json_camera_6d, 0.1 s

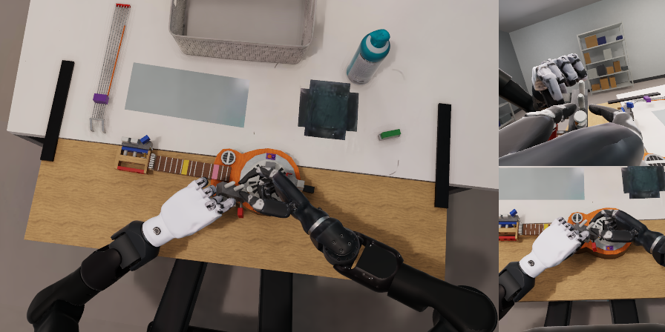R -16 43 856, -99 -5 -14, -1 -90 43, 15, tips -16 98 166, -15 140 176, -33 104 137, -39 104 115, -53 104 115. L -36 74 855, 76 2 65, 62 -33 -71, 9, tips 42 113 146, 40 154 143, 50 116 106, 63 116 91, 86 113 82. Camera 1038, 0 -20 -98
{"right": {"position": [-0.016, 0.043, 0.856], "rotation": [0.148, -0.426, -0.893, -0.011, -0.903, 0.429], "gripper": 0.015, "thumb": [-0.016, 0.098, 0.166], "index": [-0.015, 0.140, 0.176], "middle": [-0.033, 0.104, 0.137], "ring": [-0.039, 0.104, 0.115], "little": [-0.053, 0.104, 0.115]}, "left": {"position": [-0.036, 0.074, 0.855], "rotation": [-0.198, -0.943, 0.267, 0.619, -0.332, -0.712], "gripper": 0.009, "thumb": [0.042, 0.113, 0.146], "index": [0.040, 0.154, 0.143], "middle": [0.050, 0.116, 0.106], "ring": [0.063, 0.116, 0.091], "little": [0.086, 0.113, 0.082]}}

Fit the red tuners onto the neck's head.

{"right": {"position": [-0.003, 0.043, 0.857], "rotation": [0.147, -0.420, -0.896, 0.001, -0.905, 0.424], "gripper": 0.020, "thumb": [-0.016, 0.098, 0.166], "index": [-0.015, 0.139, 0.176], "middle": [-0.033, 0.104, 0.137], "ring": [-0.039, 0.104, 0.115], "little": [-0.053, 0.104, 0.115]}, "left": {"position": [-0.036, 0.074, 0.855], "rotation": [-0.198, -0.943, 0.268, 0.620, -0.332, -0.711], "gripper": 0.000, "thumb": [0.042, 0.113, 0.146], "index": [0.040, 0.154, 0.144], "middle": [0.050, 0.116, 0.106], "ring": [0.063, 0.116, 0.091], "little": [0.086, 0.113, 0.082]}}
